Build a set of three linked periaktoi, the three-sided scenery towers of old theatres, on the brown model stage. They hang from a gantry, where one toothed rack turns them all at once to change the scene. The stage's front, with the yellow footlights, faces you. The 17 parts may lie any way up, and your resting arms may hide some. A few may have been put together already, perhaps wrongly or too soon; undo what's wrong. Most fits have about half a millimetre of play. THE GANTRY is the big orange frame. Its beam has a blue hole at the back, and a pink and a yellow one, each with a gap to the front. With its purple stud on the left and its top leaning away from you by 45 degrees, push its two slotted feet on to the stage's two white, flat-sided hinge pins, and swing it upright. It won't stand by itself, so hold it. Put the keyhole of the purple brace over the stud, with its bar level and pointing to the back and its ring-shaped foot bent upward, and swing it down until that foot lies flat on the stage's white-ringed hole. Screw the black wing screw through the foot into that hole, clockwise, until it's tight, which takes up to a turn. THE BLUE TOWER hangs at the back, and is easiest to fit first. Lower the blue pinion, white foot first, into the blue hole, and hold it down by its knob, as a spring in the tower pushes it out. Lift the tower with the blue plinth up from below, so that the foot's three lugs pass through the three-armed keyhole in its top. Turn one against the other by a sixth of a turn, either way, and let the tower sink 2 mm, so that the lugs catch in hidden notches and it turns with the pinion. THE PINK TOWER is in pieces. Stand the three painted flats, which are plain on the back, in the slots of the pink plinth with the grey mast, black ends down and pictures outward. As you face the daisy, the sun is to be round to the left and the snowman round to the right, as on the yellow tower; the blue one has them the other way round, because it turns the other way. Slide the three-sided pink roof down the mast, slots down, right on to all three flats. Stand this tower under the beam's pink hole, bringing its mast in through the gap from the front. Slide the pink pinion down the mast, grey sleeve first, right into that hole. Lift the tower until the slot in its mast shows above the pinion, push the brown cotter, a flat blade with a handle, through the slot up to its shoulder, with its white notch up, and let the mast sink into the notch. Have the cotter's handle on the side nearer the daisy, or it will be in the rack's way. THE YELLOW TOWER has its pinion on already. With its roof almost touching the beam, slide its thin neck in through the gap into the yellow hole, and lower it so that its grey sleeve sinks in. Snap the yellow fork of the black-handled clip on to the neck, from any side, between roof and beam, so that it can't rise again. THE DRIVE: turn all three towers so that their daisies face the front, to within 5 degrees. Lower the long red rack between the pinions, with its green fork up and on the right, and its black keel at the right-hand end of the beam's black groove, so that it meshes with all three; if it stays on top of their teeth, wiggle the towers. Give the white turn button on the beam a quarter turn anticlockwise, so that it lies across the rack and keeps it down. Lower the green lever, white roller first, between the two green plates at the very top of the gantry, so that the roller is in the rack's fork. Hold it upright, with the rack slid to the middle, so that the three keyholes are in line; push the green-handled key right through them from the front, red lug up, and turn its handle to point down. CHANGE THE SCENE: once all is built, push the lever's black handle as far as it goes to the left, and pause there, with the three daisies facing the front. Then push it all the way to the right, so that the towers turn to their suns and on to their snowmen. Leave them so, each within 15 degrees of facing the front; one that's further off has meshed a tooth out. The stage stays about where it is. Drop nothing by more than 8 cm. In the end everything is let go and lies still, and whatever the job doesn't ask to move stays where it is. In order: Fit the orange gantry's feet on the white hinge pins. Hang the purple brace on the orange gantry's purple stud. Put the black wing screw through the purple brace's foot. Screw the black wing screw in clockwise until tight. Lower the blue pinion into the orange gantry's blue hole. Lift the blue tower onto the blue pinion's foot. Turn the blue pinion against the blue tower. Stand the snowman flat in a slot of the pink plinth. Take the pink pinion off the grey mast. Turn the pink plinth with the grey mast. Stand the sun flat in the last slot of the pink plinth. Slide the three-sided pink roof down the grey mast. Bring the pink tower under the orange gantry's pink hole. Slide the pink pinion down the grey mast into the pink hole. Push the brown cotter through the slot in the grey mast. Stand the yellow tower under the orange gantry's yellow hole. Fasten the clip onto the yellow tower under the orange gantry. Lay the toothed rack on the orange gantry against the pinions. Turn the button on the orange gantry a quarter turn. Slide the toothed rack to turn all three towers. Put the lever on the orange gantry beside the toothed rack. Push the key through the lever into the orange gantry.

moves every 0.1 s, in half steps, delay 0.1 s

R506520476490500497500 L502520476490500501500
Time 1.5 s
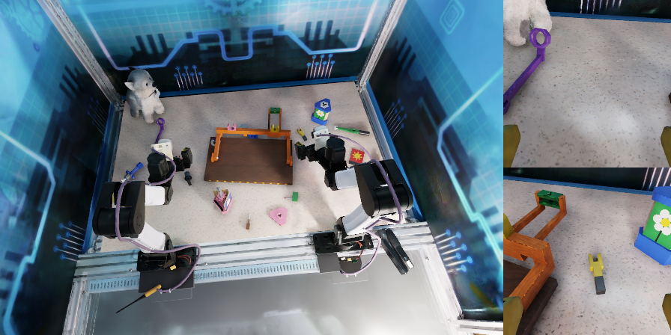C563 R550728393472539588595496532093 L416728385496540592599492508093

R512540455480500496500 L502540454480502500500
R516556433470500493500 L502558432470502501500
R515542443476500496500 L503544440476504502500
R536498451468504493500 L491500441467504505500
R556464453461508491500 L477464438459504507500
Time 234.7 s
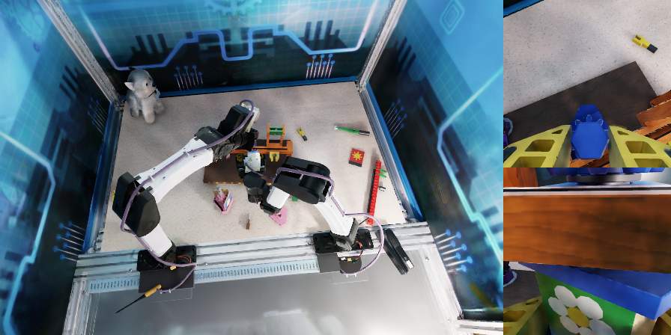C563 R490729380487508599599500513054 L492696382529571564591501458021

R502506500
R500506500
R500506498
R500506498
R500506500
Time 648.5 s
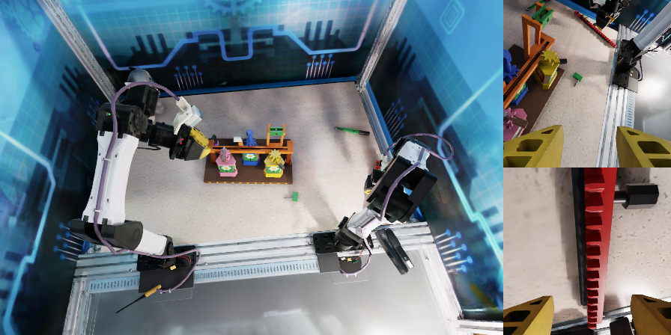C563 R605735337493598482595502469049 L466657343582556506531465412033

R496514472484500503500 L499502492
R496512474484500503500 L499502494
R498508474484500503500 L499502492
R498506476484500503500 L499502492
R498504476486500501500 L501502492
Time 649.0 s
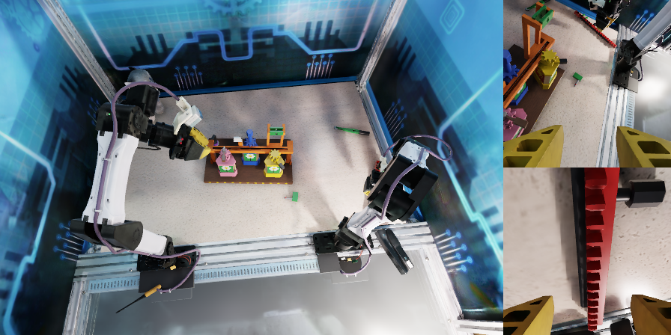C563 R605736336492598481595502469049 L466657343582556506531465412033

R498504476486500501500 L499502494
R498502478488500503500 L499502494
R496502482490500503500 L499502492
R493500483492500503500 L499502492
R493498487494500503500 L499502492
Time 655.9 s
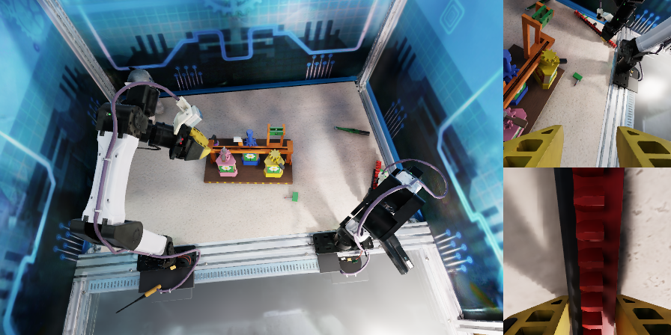C563 R602747328494600504594507467025 L466657343582556506531464412033

R506498523512498497475 L499502492
R493482513510500503490 L499502494
R480468504505502506490 L499502494
R483454513508500503490 L499502494
R490442519508500497490 L499502494
R498438528511500493490 L499502492
R501434534513498491490 L499502494
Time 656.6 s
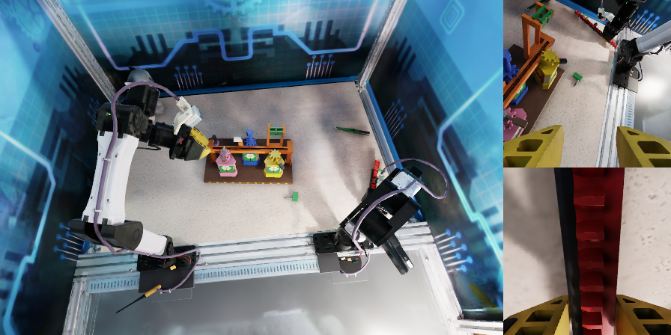C563 R600744327492600505594510467025 L466657343582556506531464412033

R504448528513500493490 L499502492
R504460522510502495490 L499502492
R504470518508504497490 L499502492
R506472521508502497490 L499502492
R508472523508502495490 L499502494
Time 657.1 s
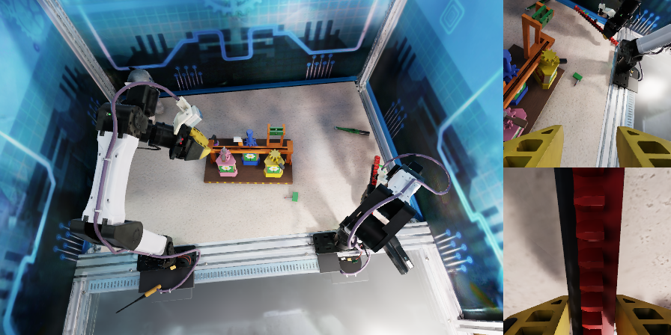C563 R599740329493600506595509469025 L466657343582556506531464412033

R510472523508502495490 L499502492
R510476521508502495490 L499502492
R507486513506502497490 L501502492
R502494504 L501502494
L499502494
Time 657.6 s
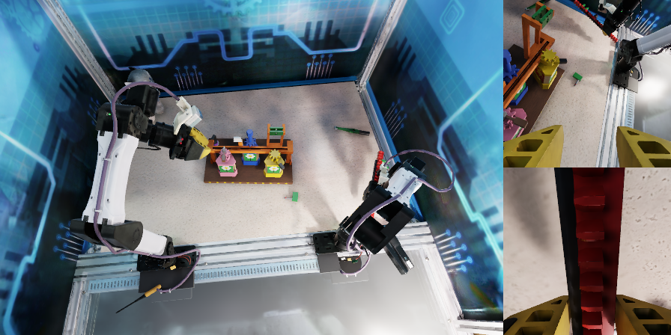C563 R600737331495599510594508468025 L466657343582556506531464412033

L499502492
L501502492
L499502494
R504496520510490497490 L515490515510504495500
R505494539518482496490 L529476537525510488500
R507488559527474492490 L546474548538518481500
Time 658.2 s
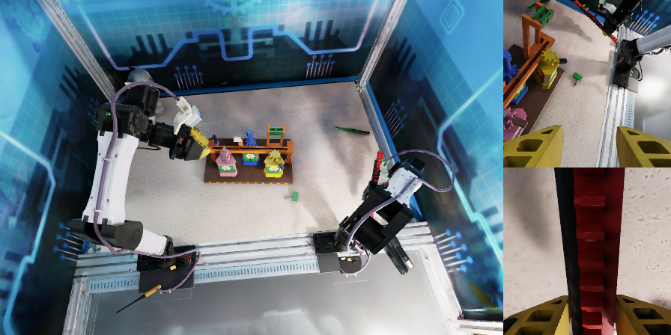C563 R599737332494599511595509469025 L466657343582556506531464412033

R510482575533466489490 L561472559550524474500
R511474585537460485490 L572474570563530469500
R510470591542456483490 L577478581571532466500
R506468593542454483490 L581476581575534464500
R502464595544454484490 L584474579575534462500
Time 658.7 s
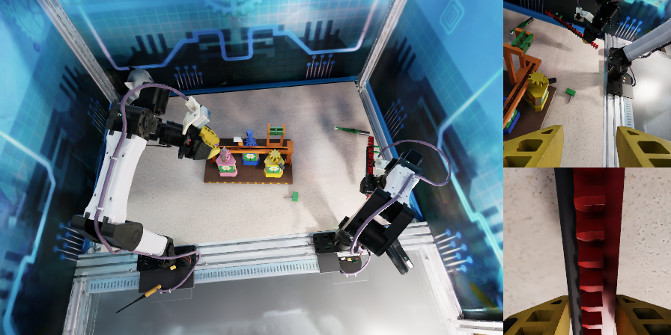C563 R598734342493597525599510489025 L475655343588547500515471405033

R498460594544454482490 L584472571575534462500
R496458592544454482490 L583472563574532460500
R494456592544454482490 L582474551571532462500
R492450592546454482490 L579476543567532462500
R488448591546454482490 L573484538559528467500
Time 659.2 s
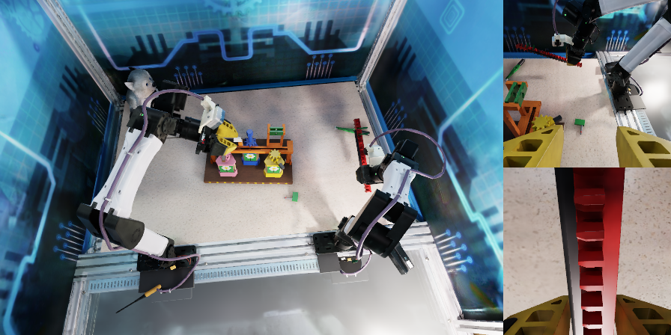C563 R595728355490591541599503517025 L486655346594534492494491401033

R484446589548454482490 L565492534551524470500
R479444586548454482490 L556494531544520474500
R477442584548454482490 L550492530542516475500
R473436582548454480490 L539488533540512477500
R471434582550454480490 L533488535538508479500
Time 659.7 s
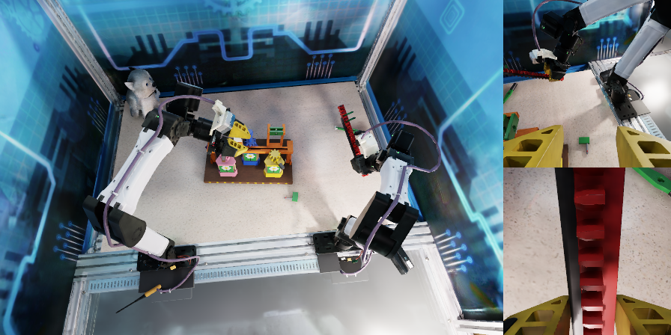C563 R589721367483581555591492541025 L493656344595528483483501402033

R465432577550454480490 L527488536536506481500
R464430575552454482490 L527488534534506483500
R460428571552454482490 L525488534534506483500
R458426569554454482490 L525488534534504483500
R454424564554454482490 L523486532531504485500
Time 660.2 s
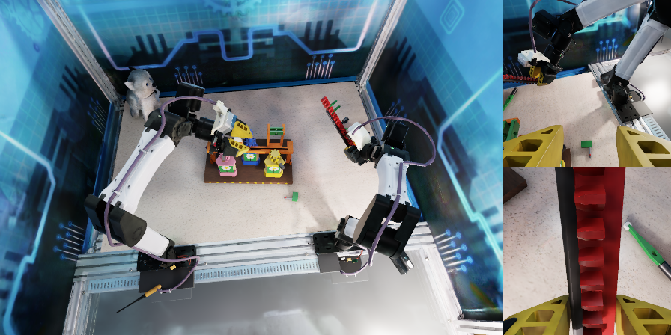C563 R581713377472570565577475559025 L495656345595526482481503402033

R453422560554454482490 L520480530531502485500
R451420556554456482490 L516474525531502485500
R447420552556456483490 L512472521529500486500
R446422546556456483490 L508474519525500488500
R444420541556456485490 L507480515521500490500
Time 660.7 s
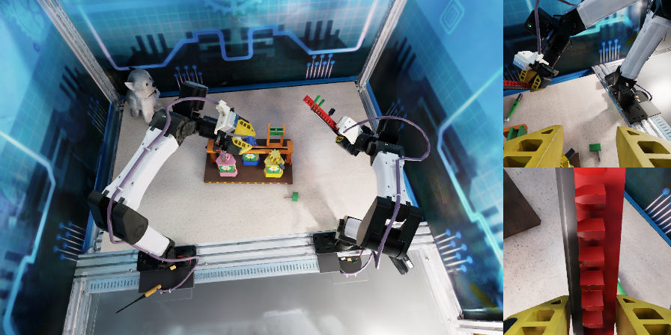C563 R571703383458557571557456569025 L497656347595524482480509403033

R445416537557456485490 L505482512517500491500
R443414535557456485490 L503486510512500495500
R441416529557458485490 L501492506508500497500
R440418525557458485490 L502494504
R440420519557458487490 L500496504
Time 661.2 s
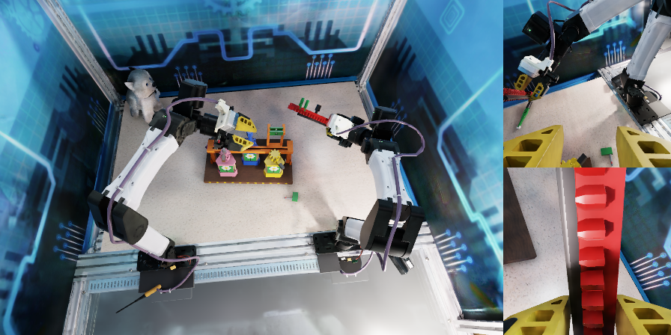C563 R559693387444544570536437568025 L497655348596522484480517404033

R441420513559460487490
R441420509559460489490
R439422505559460489490
R440420501559460489490
R440420497561462489490
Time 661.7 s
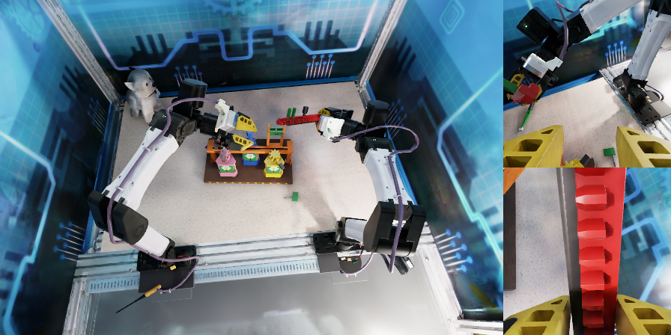C563 R547683387429530564517420557025 L497654349596522484480518404033

R442424493561462491490
R443428489559462491490
R443428485559464491490
R443430483561464493490
R446436479561466493490
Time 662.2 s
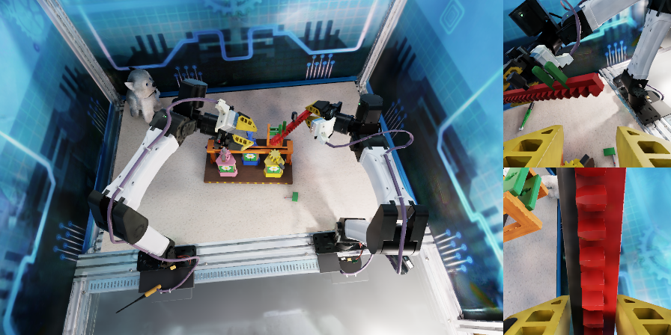C563 R535672383416518551502406535025 L497654349596522484480518404033

R446440477559466495490
R446440475561468495490
R446442475560468497490
R446446477560472497490
R448452479558476499490
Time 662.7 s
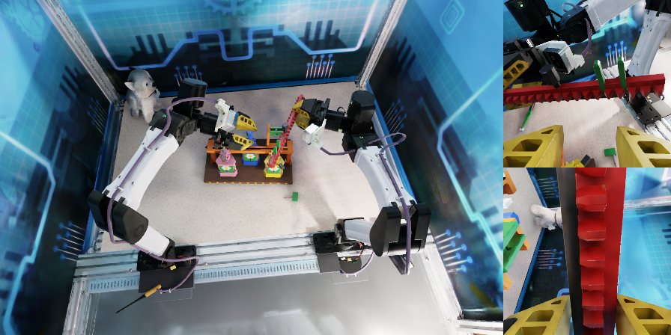C563 R523663376406507535495400507025 L497654349596522484480519404033

R464466493544486500490
R466480499534490501490
R467490505526492500490
R463494505522492502490
R475496512518496502490
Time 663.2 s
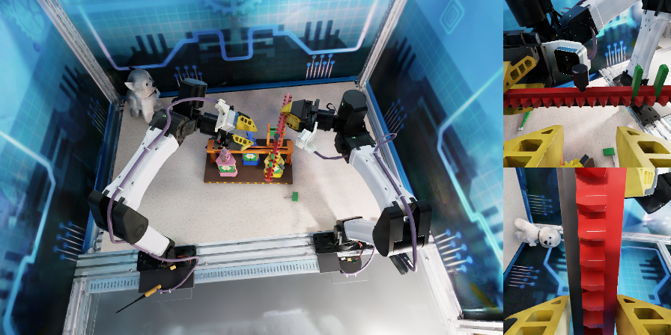C563 R515659371403502523495401489025 L497654349596522484480518404033

R481498516516500501490
R484502519512502501490
R482504519512502501490
R484504521510504503490
R484506523510504503490
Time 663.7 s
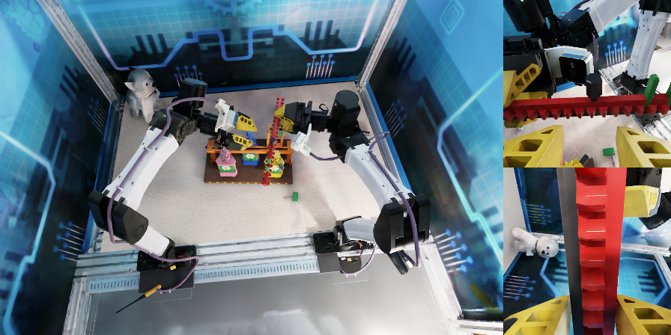C563 R510659369402502517495401486025 L497654349596522484480518404033

R484508523510506503490
R488510525508506501490
R494508526506508501490
R498508528506510501490
R500508528506510501490
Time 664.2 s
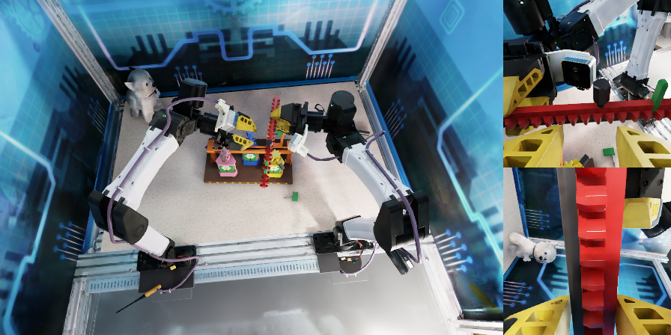C563 R508660368401502514496401485025 L497654349596522484480518404033

R500506528506510501490
R500506528506510501490
R500504526506510503490
R500500518506508503490
R501498508504504502490
hold
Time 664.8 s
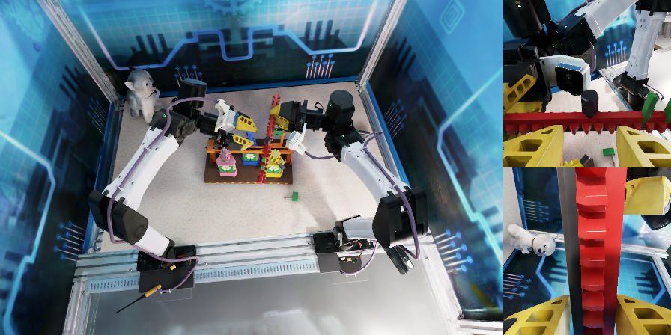C563 R508660371402501518496402482025 L497654349596522484480518404033

R500506500
R500508500
R500510500
R500510500
R500510500
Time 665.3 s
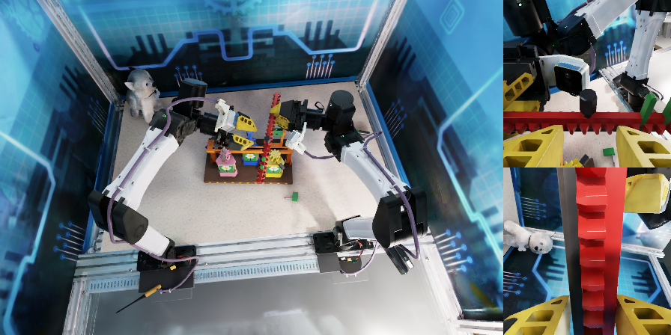C563 R508660372402500519496402480025 L497654349596522484480518404033

R500506500
R500504498
hold
hold
hold
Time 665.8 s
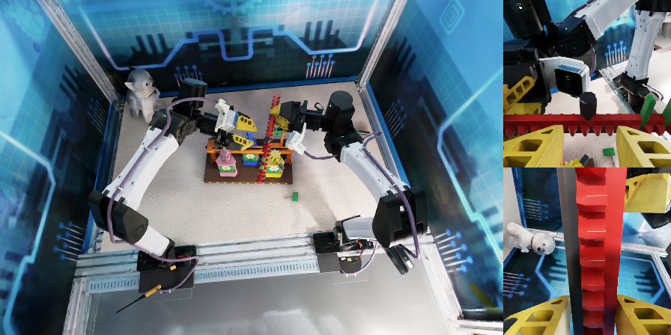C563 R508661372402500519496402482025 L497654349596522484480518404033

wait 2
L515498507502496500505
L529496514504492500505
L527496516504492500500
L531504513504492500500
L529510511502492500500
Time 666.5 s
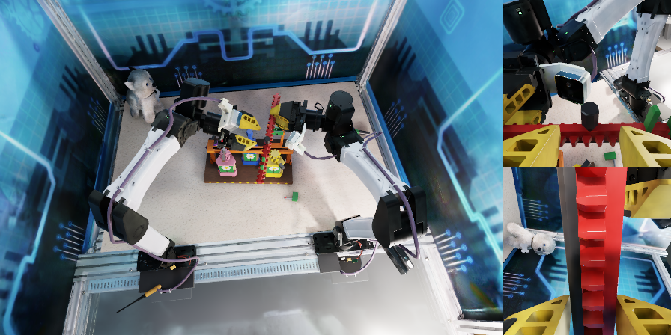C563 R508661372402500519496402482025 L500653348596522484480519404037

L527514508502492502500
L524522506500494504500
L520522506498494504500
L520526504498494504500
L518526506498494504500
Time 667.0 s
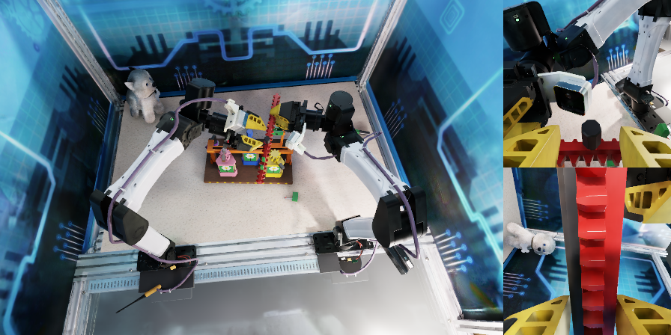C563 R508661372402500519496402482025 L504652347596521484480520404037

L518526506498494504500
L518522506
L515522507
L511520509500494504500
L507520511500494502500
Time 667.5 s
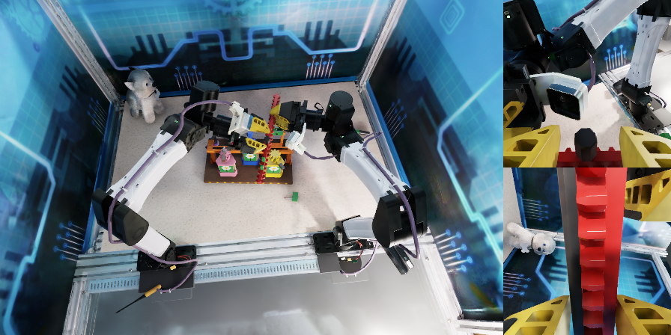C563 R508661372402500519496402482025 L506654346596522483479518404037

L507520511500494502500
L507520511500494502500
L507518511500494504500
L505514508
L503508506
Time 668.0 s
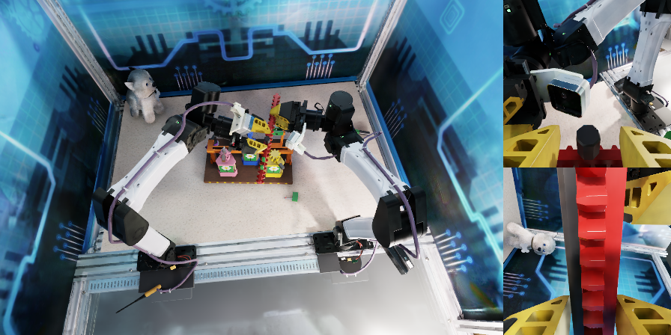C563 R508661372402500519496402482025 L507655347596522484480518404037

L502506504
L502506502
hold
hold
hold
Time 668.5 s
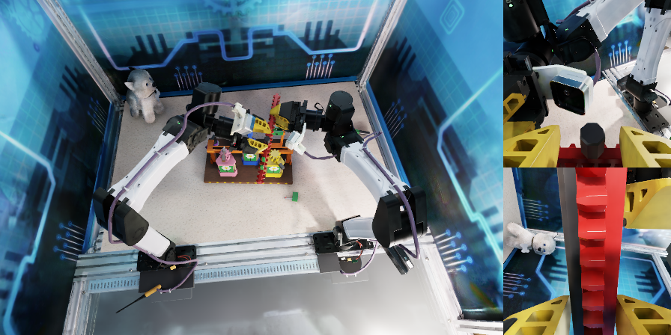C563 R508661372402500519496402482025 L507656347596523486481518403037

hold
L500500500500502500462
L500500500500502500462
L500500500500500500485
L500498500500500500486
L500498500500500498486
L500498500500500500486
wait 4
R500498500502500500517
R500498500502500500517
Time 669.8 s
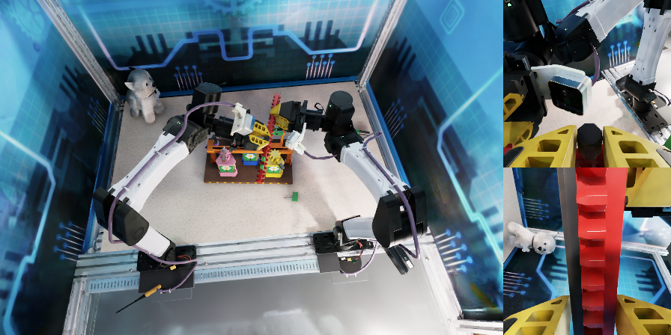C563 R508661372402501519496402483026 L507656347596523485481518403015

R500498500502500500515
L498496498
L496492496
L496492496
R513504491498494500500 L496492496
R528506480496490500500 L496492496
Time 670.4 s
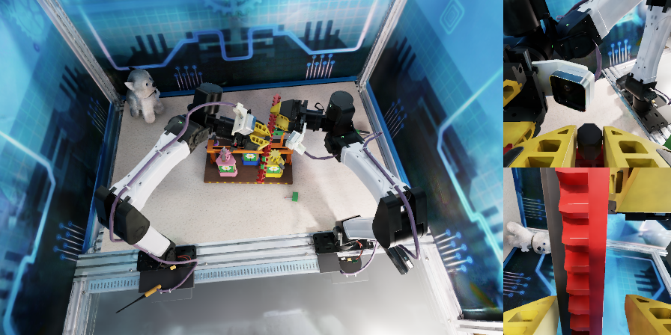C563 R508660372402500519496402482041 L507657348596524485481517403015

R526506480496490500500 L496492496
R533504487498496500500 L496492496
R535504495 L496492496
R536504499498502500500 L496492496
R534504501 L496492496
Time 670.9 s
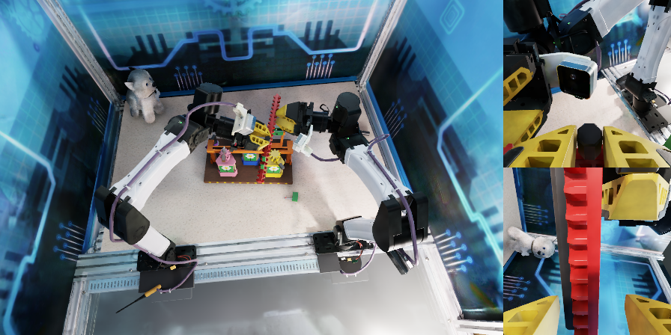C563 R513660369401500516497402482041 L507657348596524485481517403015

R524506500496502498500 L496492496
R522506502 L498492496
R522508502496504498500 L498492496
R524506504 L498492496
R526506502 L498492498
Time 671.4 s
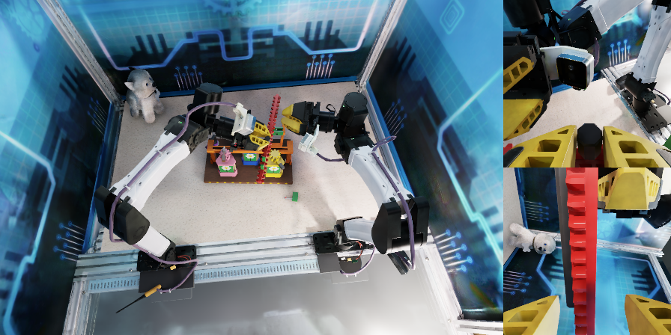C563 R516660369402500518497402482041 L507657348596524485481517403015

R520508502 L498494498
R514510501
R508510501
R508510501
R508510503
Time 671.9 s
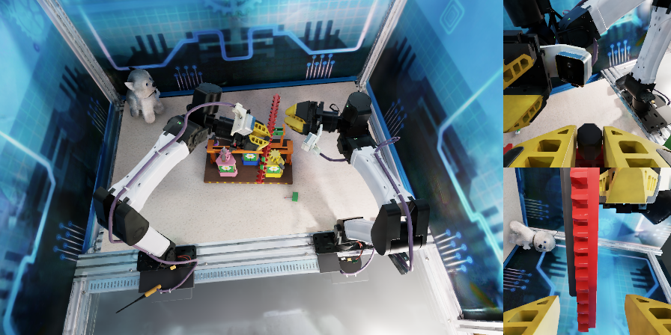C563 R518659369402500518497402481041 L507657347596524485481517403015

R508510503
R506510503
R504508500
R502504500
hold
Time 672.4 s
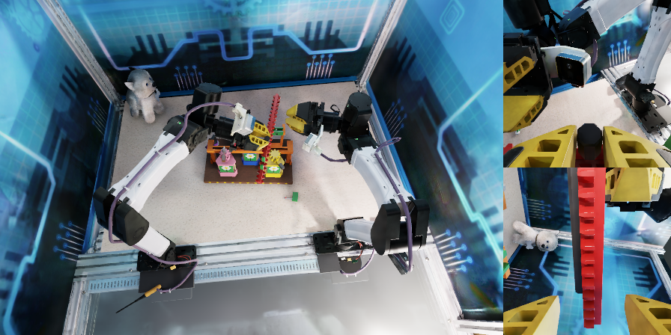C563 R519661370402501518496402483041 L507657347596524485481517403015

hold
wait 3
R519500494486500501500 L481504514493490509490
R537502487470498499500 L461508531486480521490
R548496502460504499500 L468518541483468531490
R543486518454510500500 L482538551483460539490
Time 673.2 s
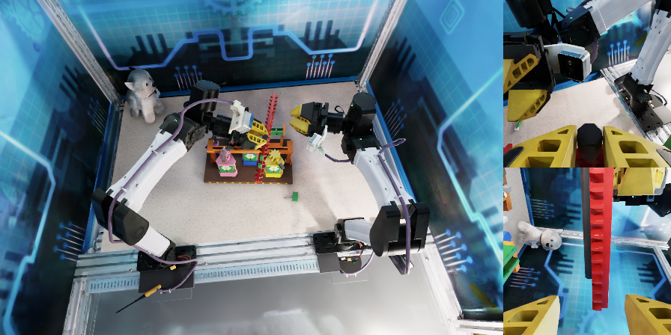C563 R523662369402503520495401490041 L505654348596526488484515402015

R526484528454512500500 L502570550478456542490
R515498535450512500500 L510588553474452546490
R505518541442512499500 L517598556474450546490
R502530548438514497500 L519598556476448544490
R498536546436516495500 L515594559480446540490
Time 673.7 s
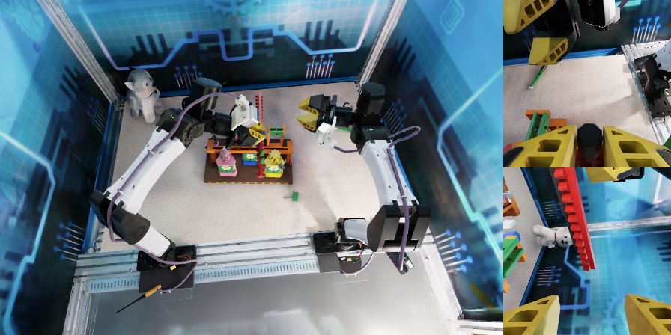C563 R528659373403509524495401514041 L504659353589544506504506400015

R496536544438516495500 L513590559483442539490
R495540538438516493500 L511584559487440537490
R495542534439516491500 L509580557491438535490
R491544529439514489500 L505576557495436532490
R490546523439514489500 L503570556497434530490
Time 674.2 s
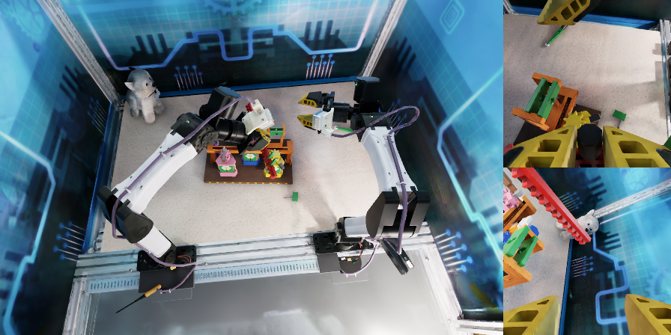C563 R529665379406520528494411546041 L507669358575561525531501405015

R491548517439512487500 L499564556502432526490
R491548513437512487500 L497564556504432526490
R491548507439512485500 L495556554508430523490
R492550501439512485500 L492550551512430519490
R492550495439510483500 L490540547517430515490
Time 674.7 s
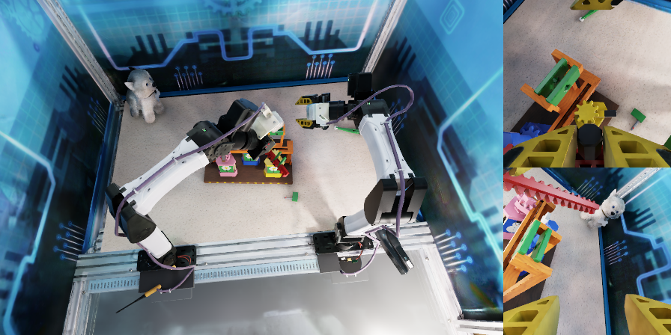C563 R529671382410536525493431572041 L508675360556569546559506419015

R495548494439510483500 L488534545521430514490
R495546490439508481500 L486528541525430510490
R495546484440508479500 L487526539529430509490
R496544478438506479500 L485518533534432503490
R498544472438506479500 L485514531536432501490
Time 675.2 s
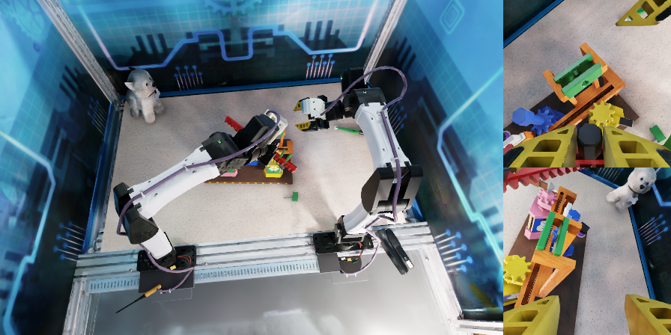C563 R529678381415551517491456589041 L508676361535566566580515442015

R498540472442506479500 L486510525538434497490
R498538472444504477500 L486506521543434494490
R494532479452502480500 L485500513547438492490
R493528487459500484500 L485498507549440490490
R493526489467500487500 L490496501550442484490
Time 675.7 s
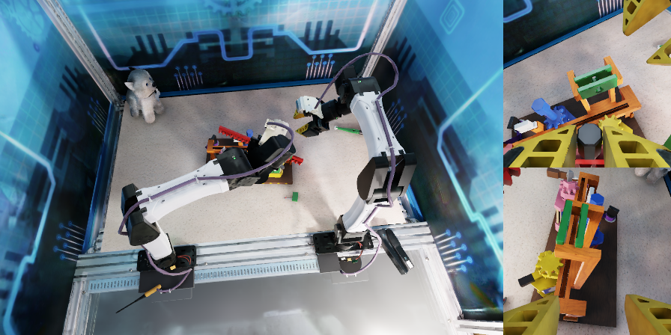C563 R529682377422562503490483598041 L507673359517551584594518470015

R493522491471500489500 L492492495550444478490
R493516491479500492500 L509518487546456478490
R492514495482500494500 L524544480540468479490
R492512497486500495500 L519548488531476487490
R490512499486500495500 L504562502522478498490
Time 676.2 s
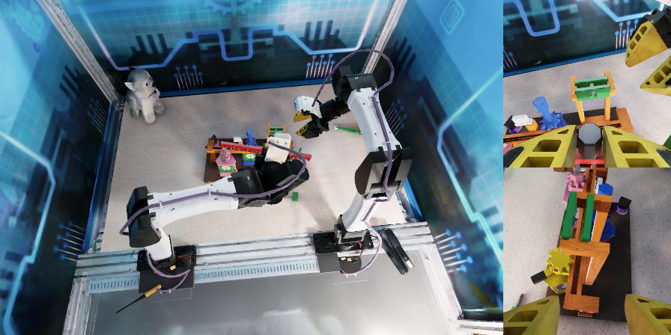C563 R529684376424565498490492599041 L511672353509532594599508489015

R490510499488498497500 L487566513515478507490
R490510499488498497500 L477574516513480513490
R492510499490500497500 L477578516511482517490
R496506498494500497500 L479574514510484519490
L481556512511484517490
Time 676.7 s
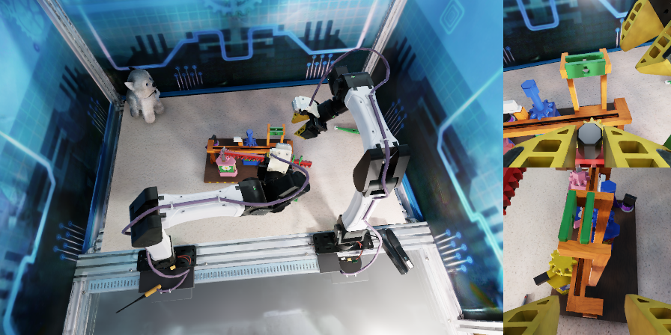C563 R528685376425566494490497599041 L512682352507530595599508490015

L478548518511484515490
L476544522513484515490
L474544526511484517490
L471542530511482517490
L473540530511482517490
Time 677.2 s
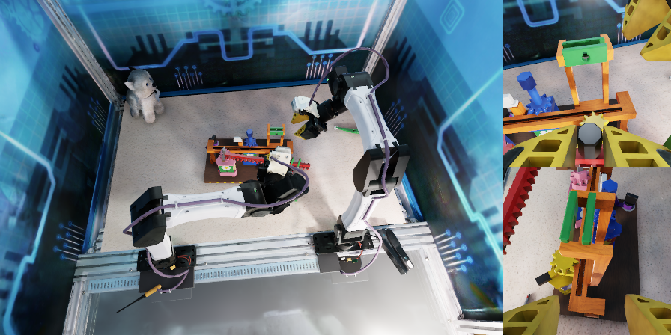C563 R528685376425566494490498599041 L511685353506530595599509491015

L474544528511484517490
L474548524508484519490
L476544520509484517490
L479538516509486517490
L479536514509486515490
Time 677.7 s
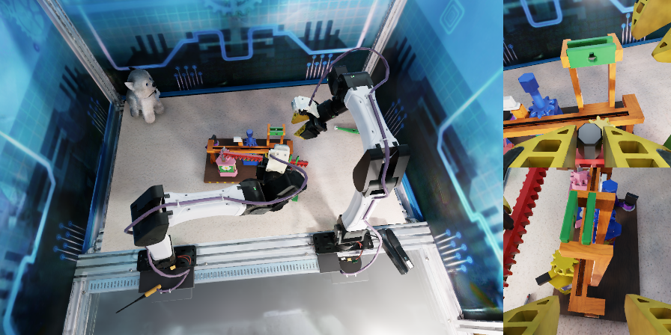C563 R528685376426566494490498599041 L510687356505529596599509492015

L479536514509486517490
L479534514509486517490
L477534514509486517490
L477530512507486515490
L481514508507488509490
